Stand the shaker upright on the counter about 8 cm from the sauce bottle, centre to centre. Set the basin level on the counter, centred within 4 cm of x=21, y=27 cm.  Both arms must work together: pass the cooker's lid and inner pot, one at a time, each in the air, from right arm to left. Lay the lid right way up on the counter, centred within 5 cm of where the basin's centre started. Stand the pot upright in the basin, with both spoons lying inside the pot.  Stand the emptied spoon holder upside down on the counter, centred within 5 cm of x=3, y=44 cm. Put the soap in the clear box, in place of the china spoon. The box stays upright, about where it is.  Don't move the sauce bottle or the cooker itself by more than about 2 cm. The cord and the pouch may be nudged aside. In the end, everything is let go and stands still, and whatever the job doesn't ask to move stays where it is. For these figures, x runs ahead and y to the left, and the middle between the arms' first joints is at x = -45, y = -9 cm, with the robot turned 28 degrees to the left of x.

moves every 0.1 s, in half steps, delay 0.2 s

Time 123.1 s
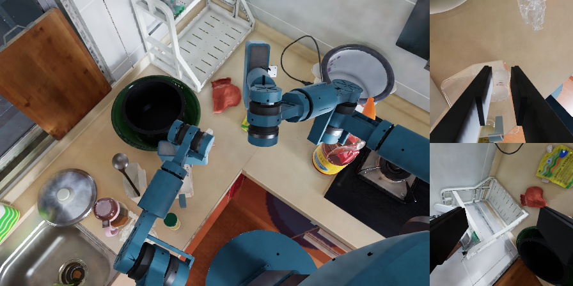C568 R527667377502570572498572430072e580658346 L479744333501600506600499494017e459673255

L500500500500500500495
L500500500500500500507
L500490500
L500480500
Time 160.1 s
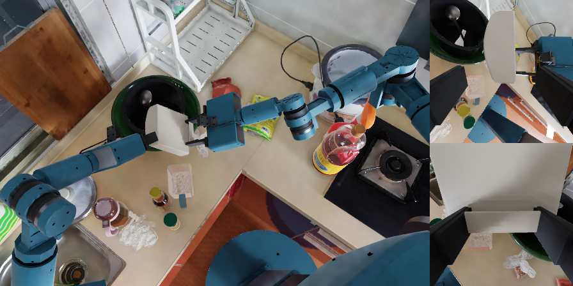C568 R484696339416555499493491599059e618656367 L459671324544569558584445501071e415672229

R500502500507496500500e502500501
R501502498503498499500e500500500
Re502500501
hold
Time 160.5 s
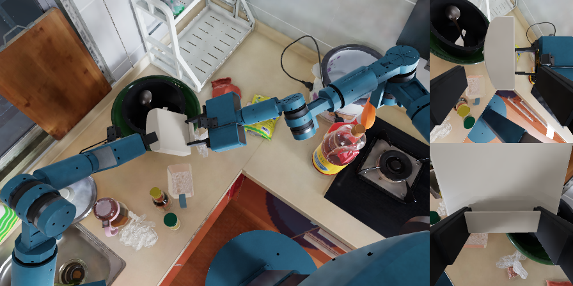C568 R484697340416555499489485598059e618656367 L459671324544569558584445501071e415672229

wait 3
L514528522e516514508
L546584557497496501500e550540519
L556594560496496499500e559544520
L534548525e530524508
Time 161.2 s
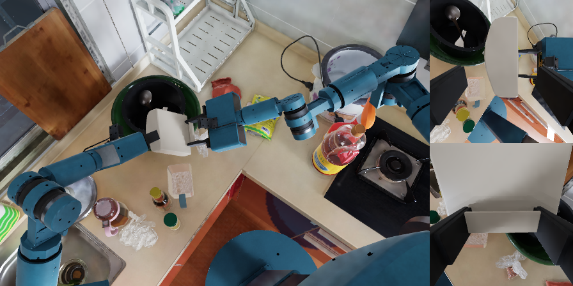C568 R484697340416555499489485598059e618656367 L462679330543569558584445503071e418675230

L508510503
hold
hold
hold
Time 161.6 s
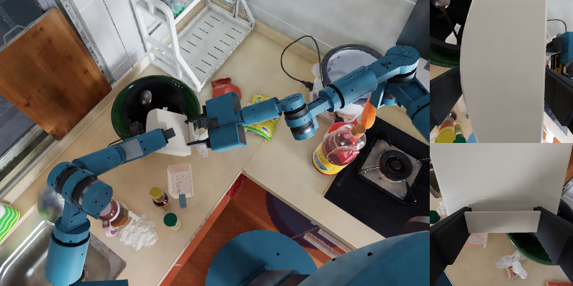C568 R484697340416555499489485598059e618656367 L467685333544570557583445504071e423679232

L500500500500500500495
L500500500500500500495
L500500500500500500491
L500500500500500500491
L500500500500500500491
L500500500500500500491
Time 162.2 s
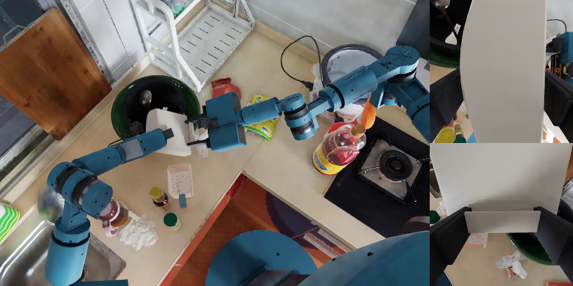C568 R484697340416555499489485598059e618656367 L467685333544570557583445504058e423679232

L500500500500500500491
L500500500500500500491
L500498500500500500491
L500500500500500500495
